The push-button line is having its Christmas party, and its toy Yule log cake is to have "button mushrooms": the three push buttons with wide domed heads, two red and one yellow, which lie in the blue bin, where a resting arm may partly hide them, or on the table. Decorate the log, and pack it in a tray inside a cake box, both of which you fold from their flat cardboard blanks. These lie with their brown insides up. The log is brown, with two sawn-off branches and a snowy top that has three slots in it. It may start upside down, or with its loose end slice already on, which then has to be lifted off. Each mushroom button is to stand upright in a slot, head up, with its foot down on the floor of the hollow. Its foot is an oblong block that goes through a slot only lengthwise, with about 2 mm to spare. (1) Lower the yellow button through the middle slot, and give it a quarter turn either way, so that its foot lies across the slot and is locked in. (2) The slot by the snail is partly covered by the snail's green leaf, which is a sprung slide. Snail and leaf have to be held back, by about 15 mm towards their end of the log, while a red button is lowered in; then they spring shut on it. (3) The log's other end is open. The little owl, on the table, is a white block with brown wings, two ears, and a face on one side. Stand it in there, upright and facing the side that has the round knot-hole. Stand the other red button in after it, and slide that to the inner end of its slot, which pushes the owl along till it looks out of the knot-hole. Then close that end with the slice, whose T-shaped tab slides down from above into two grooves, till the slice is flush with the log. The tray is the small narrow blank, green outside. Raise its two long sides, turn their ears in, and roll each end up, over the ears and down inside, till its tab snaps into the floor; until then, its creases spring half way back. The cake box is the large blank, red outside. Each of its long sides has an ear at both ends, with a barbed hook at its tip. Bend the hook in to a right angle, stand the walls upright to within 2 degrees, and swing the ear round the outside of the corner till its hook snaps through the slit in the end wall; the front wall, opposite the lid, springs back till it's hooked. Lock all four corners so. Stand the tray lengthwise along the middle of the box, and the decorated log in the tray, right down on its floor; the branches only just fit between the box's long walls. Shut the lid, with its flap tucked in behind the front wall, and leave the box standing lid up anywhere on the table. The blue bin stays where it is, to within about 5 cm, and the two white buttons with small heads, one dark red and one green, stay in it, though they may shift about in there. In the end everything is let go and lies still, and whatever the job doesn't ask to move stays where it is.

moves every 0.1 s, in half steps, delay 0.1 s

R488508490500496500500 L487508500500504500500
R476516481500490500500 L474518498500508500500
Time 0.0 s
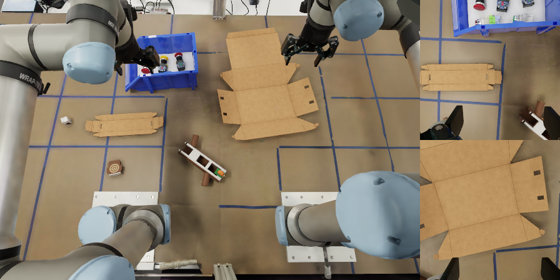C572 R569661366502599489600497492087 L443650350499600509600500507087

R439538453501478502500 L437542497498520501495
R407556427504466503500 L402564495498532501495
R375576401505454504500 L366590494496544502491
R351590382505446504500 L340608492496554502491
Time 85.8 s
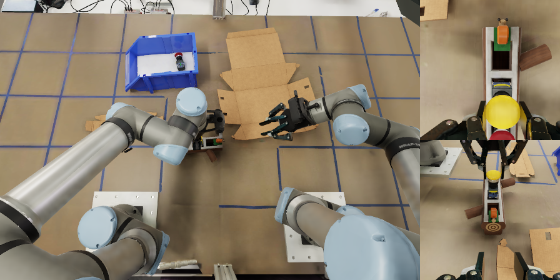C572 R544698325424564493491500600036 L485711320500600502510502401039

L502538499
L502540499
L500538500
L500534500
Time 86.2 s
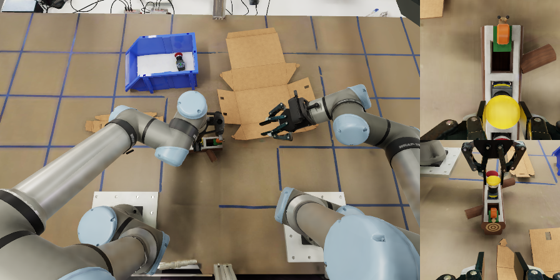C572 R544698325424564493491500600036 L485715320500600502510502401039

L500528500
L500524500
L500518500
L500514500
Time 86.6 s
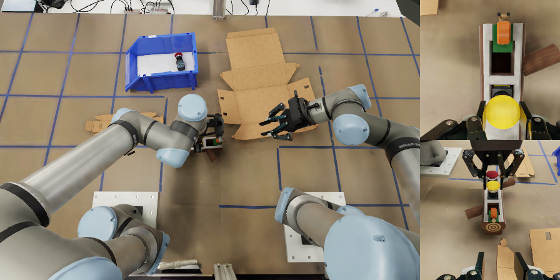C572 R544698325424564493491500600036 L485719320500600502510502401039

L500510500
L500506500
hold
hold
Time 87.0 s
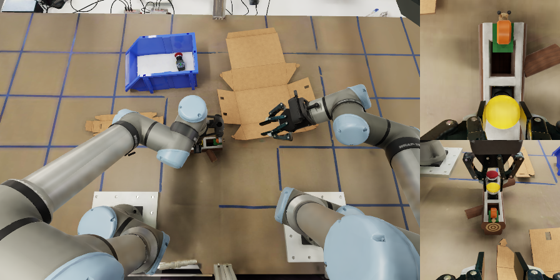C572 R544698325424564493491500600036 L485720320500600502510502401039

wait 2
L500500500501482502490
L500500500501466502490
L500500500501450502490
L500500500501442502490
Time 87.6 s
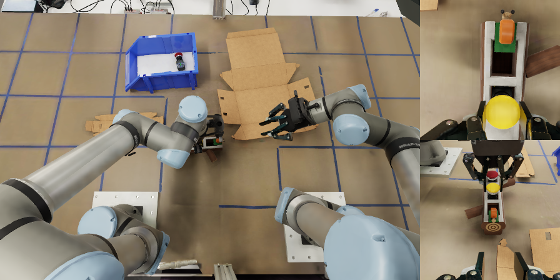C572 R544698325424564493491500600036 L485720320500600502518502402039

L501498502500436500490
L501498502500434500490
L501498502500432500490
L503498501500432500490
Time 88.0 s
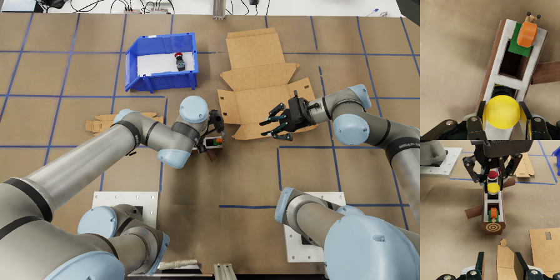C572 R544698325424564493491500600036 L485720320499600502543502410039

L502498499500432500490
L502498499500432500490
L500498500500432500490
L500498500500432500490
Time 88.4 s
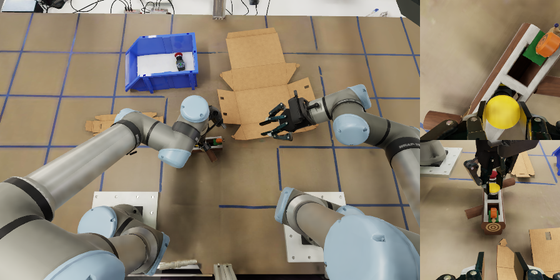C572 R544698325424564493491500600036 L485720320498600502567502426039

L501498502500432500490
L501498502500432500490
L501498502500432500490
L501498502500432500490
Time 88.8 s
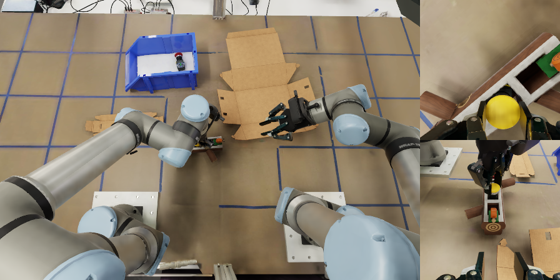C572 R544698325424564493491500600036 L485720320498600501585502448039

L500498500500432500490
L500498500500432500490
L500498500500432500490
L500500500500432500490
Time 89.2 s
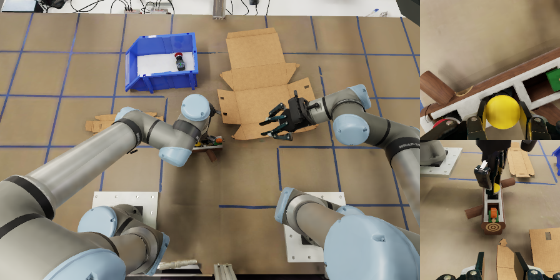C572 R544698325424564493491500600036 L485720320498600500596502473039

L501500502500432500490
L501500502500432500490
L501498502500448500490
L501498502500464500490
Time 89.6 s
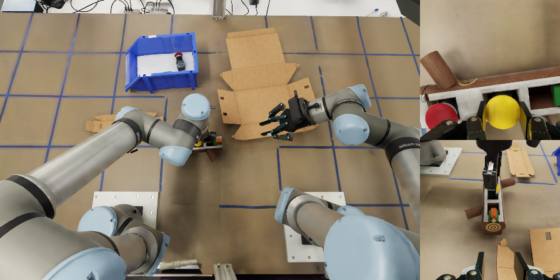C572 R544698325424564493491500600036 L485720320498600500600502501039

L503498501500478500490
L503498501500488500490
hold
hold
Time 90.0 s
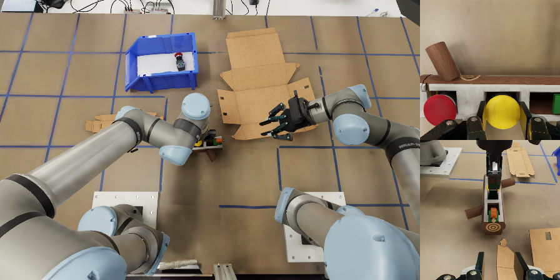C572 R544698325424564493491500600036 L485720320498600500599502510039

hold
hold
hold
hold
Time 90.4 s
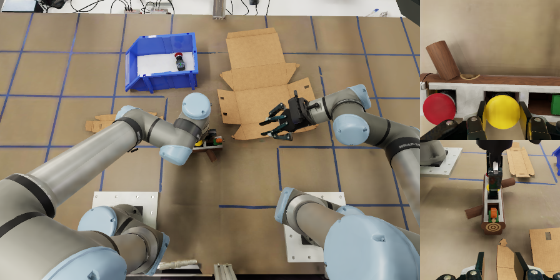C572 R544698325424564493491500600036 L485720320498600500599502511039

L497500499500502500517
L497500499500502500517
L497500499500502500517
L497500499500500500517
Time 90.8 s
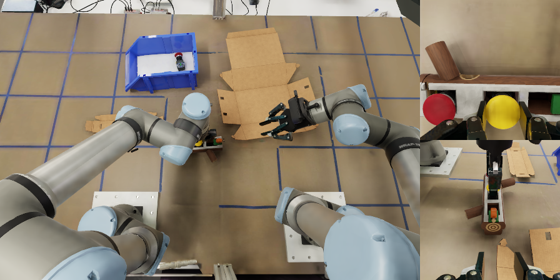C572 R544698325424564493491500600036 L485720320498600500599502510039

L499484498500500500517
L500470500
L499426503498498496500
L500384509496496493500
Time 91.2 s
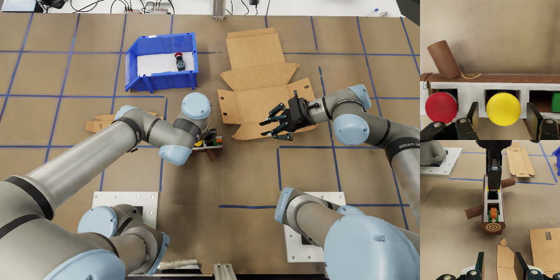C572 R544698325424564493491500600036 L485718320498600499599502510056

L493366542492494489500
L485360574490490485500
L472392619490490485500
L463424656491492487500
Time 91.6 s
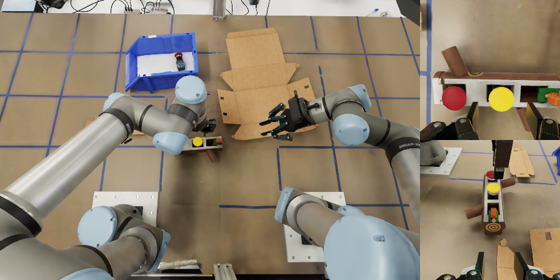C572 R544698325424564493491500600036 L484703325502600496599498513056

L454454687493494490500
L449478708494494492500
L444490720494496492500
L443496725494496492500
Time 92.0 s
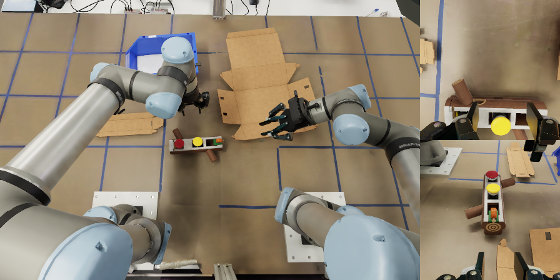C572 R544698325424564493491500600036 L479697348507600493599494515056

L443500729496496493500
L441502730496496493500
L441502730496496493500
L441502730494496494500
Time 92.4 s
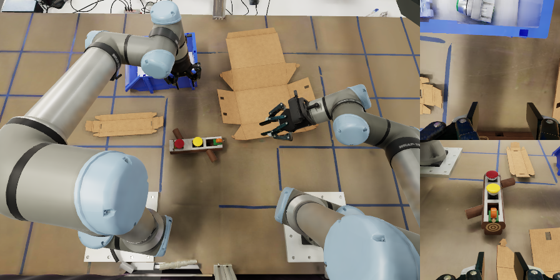C572 R544698325424564493491500600036 L472697375510599491598492517056

L444506722494496494500
L448512713494496494500
L455532684493494490500
L462554658492494489500
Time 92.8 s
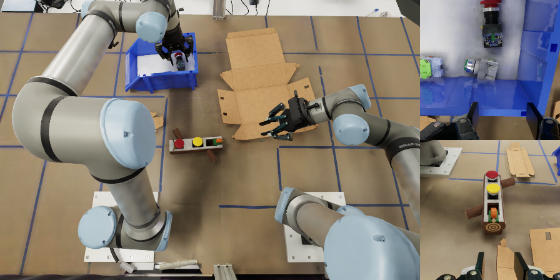C572 R544698325424564493491500600036 L465697401513599489598489519056

L472574614489492488500
L482588577488492486500
L489580547490492490500
L493568526493494490500
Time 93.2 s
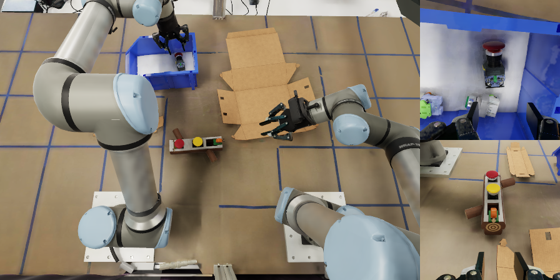C572 R544698325424564493491500600036 L462706414518597485596485522056

L497546515494496494500
L498530510
L500516504
L502510504
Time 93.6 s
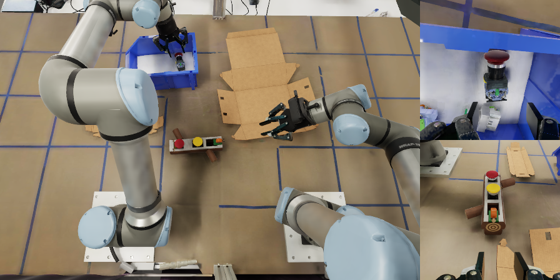C572 R544698325424564493491500600036 L462711416521596484596483524056

L501506502
L501504502
hold
hold
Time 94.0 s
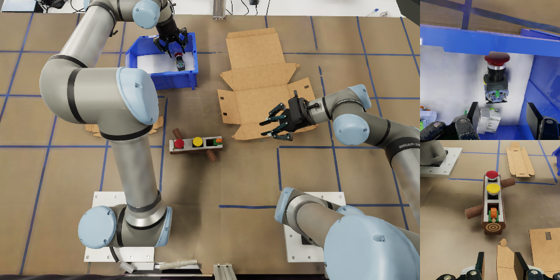C572 R544698325424564493491500600036 L462711416521596483596483524056

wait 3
L500510500
L500520500500502500500
L502548499500504500500
L505574497
L505580497
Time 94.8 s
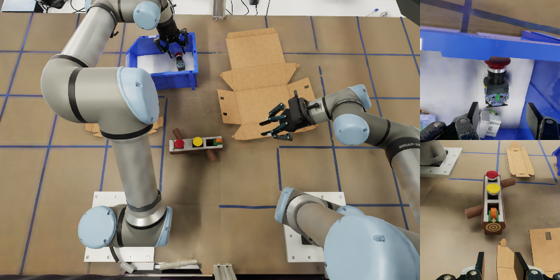C572 R544698325424564493491500600036 L462715417521596484596483524056

L507580496
L505572497
L505564497
L505550497
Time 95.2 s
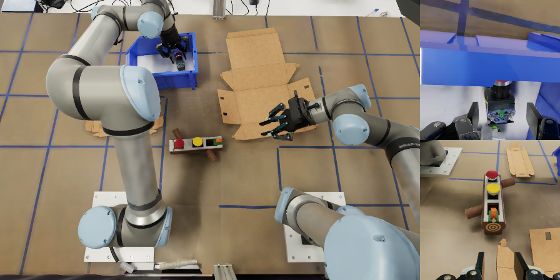C572 R544698325424564493491500600036 L463724416521596483596483523056

L504540498
L504526498
L502516499
L501510497500502500460
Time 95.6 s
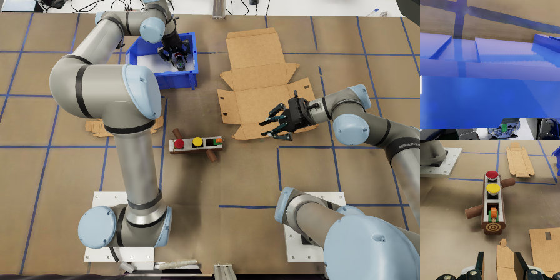C572 R544698325424564493491500600036 L463728417521596483596483523056

L501504497500502500460
L501504497500502500460
hold
L501502497500502500460
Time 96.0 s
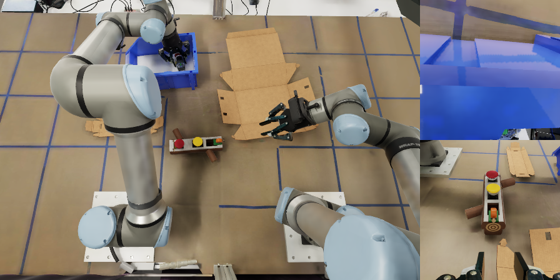C572 R544698325424564493491500600036 L463729417521596483596483522039

L501502497500502500461
L501500497500500500461
L500500500500500500461
hold
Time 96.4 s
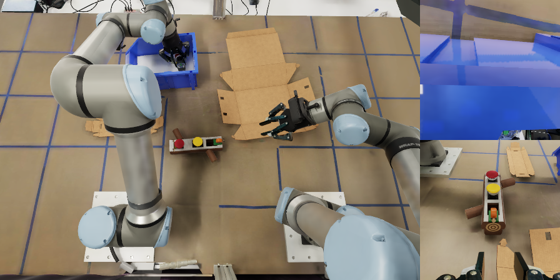C572 R544698325424564493491500600036 L463729416521596483596483522039

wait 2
L498480501
L496464500
L491414500
L487368500
L481322499
L478290498
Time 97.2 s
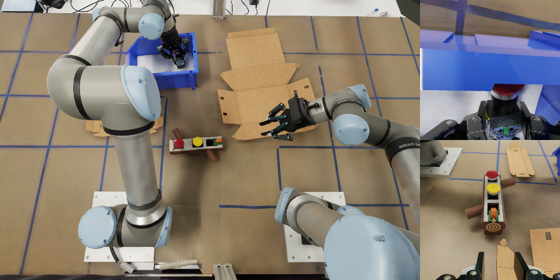C572 R544698325424564493491500600036 L462719416521596483596483522039

L460274485506506494490
L442268476510510488490
L412316458529526473490
L389368444546538462490
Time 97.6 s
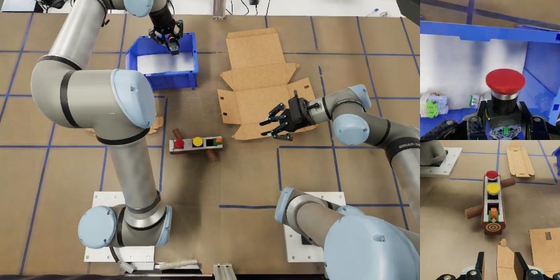C572 R544698325424564493491500600036 L457693414523596485596479519039

L359420425561550452490
L336456413571556446490
L320476403579560444490
L311486396585560446490
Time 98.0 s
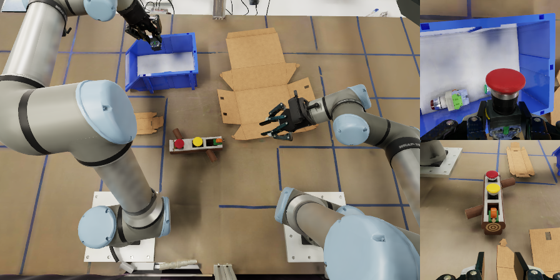C572 R544698325424564493491500600036 L440683406542591501591458492039

L306490395592556451490
L303492394598552455490
L307498396603546459490
L311504399606544462490
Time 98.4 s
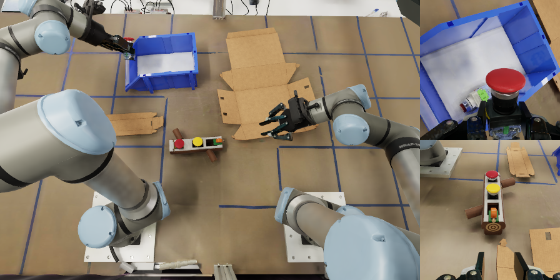C572 R544698325424564493491500600036 L417683393562576519574450454039

L332536410602536466490
L350566421601532469490
L384618439595524474490
L414666457591518479490
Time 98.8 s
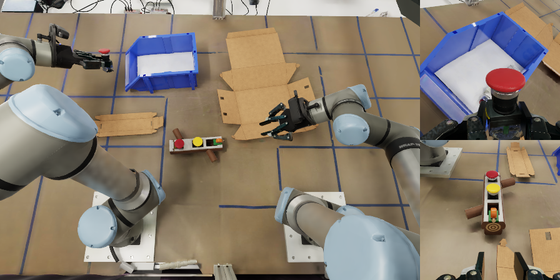C572 R544698325424564493491500600036 L398687383576556534559464428039

L442704472585514482490
L464724483580510485490
L478708489566508488490
L488686490553506490490
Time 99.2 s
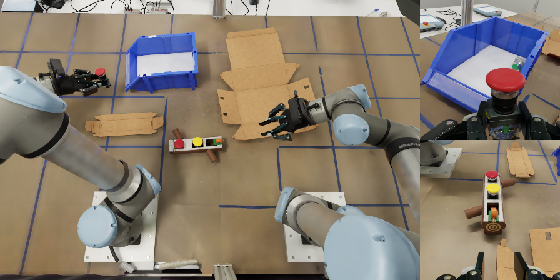C572 R544698325424564493491500600036 L391711380582536545552487415039

L494642494536504495490
L497604495522502495490
L499570498512500498490
L499546498506500499490
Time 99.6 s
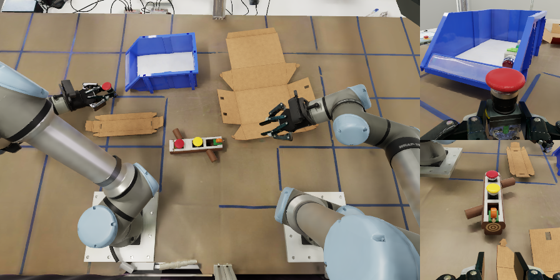C572 R544698325424564493491500600036 L391728379584527548550498413039

L498526501
L498516501
L498508501
L498504501
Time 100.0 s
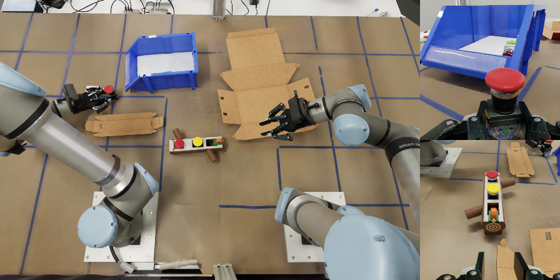C572 R544698325424564493491500600036 L391731379584526548550499413039

L498502501500500500531
L498500501500500500531
L498500501500500500531
L498500501500500500531
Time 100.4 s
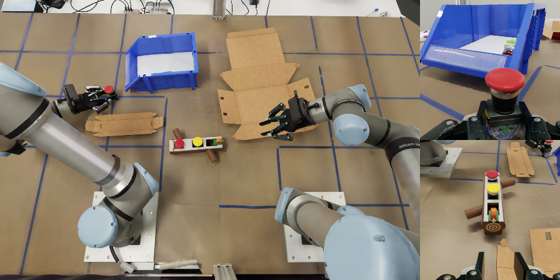C572 R544698325424564493491500600036 L391731379584526548550499413039

L498500501500500500530
L500500500500500500515
hold
hold
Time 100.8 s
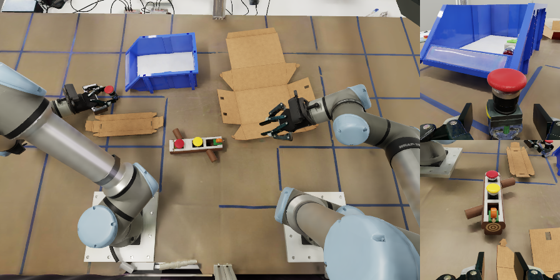C572 R544698325424564493491500600036 L391731379584526548550499413070

hold
L500496500496496502500
L500492500494492501500
L502482499484484504500
L503472501476476506500
L503462501466468509500
L503456501461462512500
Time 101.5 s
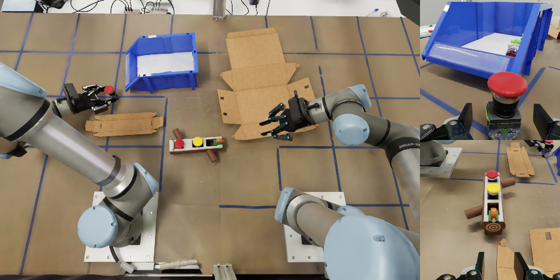C572 R544698325424564493491500600036 L391729379580531552556494417070

L503452501456458512500
L504450500455456513500
L503458501451452515500
L503468501447448515500
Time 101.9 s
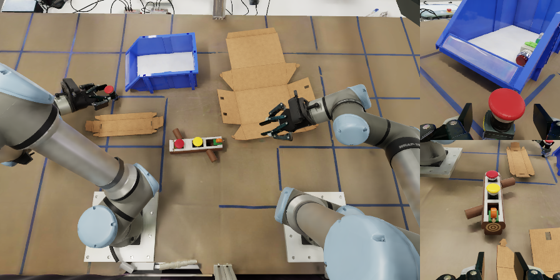C572 R544698325424564493491500600036 L391724379568545557570483430070

L500478500441442517500
L498486501437436518500
L496492500433432519500
L496496500433430519500
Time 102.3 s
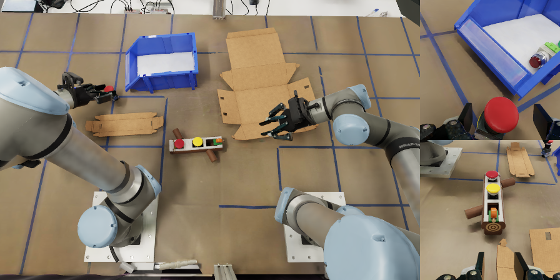C572 R544698325424564493491500600036 L391722379551565557585473454070

L495498498432430520500
L495498498432430520500
L493498499432430520500
L493498499432430520500
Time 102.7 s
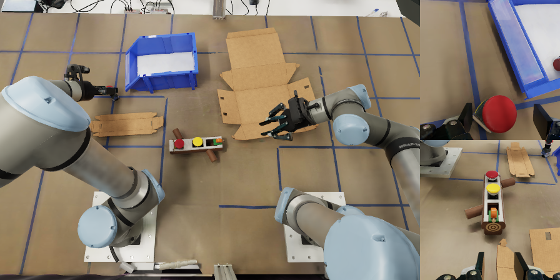C572 R544698325424564493491500600036 L391723379530583546595472488070

L494498497430430521500
L495498496430430521500
L495498496434434521500
L497498495438440519500
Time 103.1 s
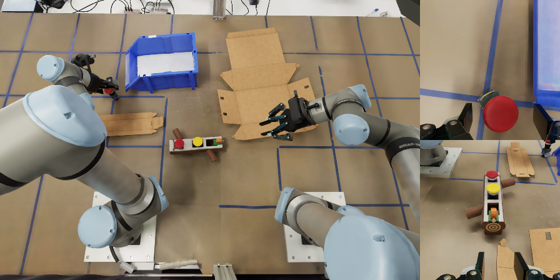C572 R544698325424564493491500600036 L390723379512596525595482523070

L498498496448450516500
L498498496456458514500
L499498498467468511500
L499498498477478508500
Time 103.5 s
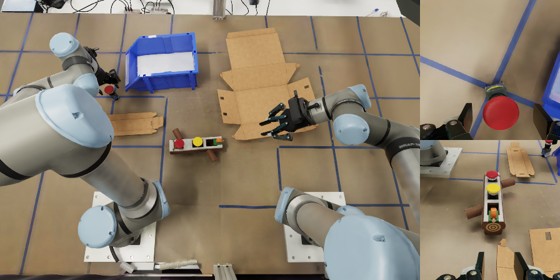C572 R544698325424564493491500600036 L390723378503600506589495545070

L500498500487486505500
L500498500493492504500
L500498500496496502460
L500500500498498501460
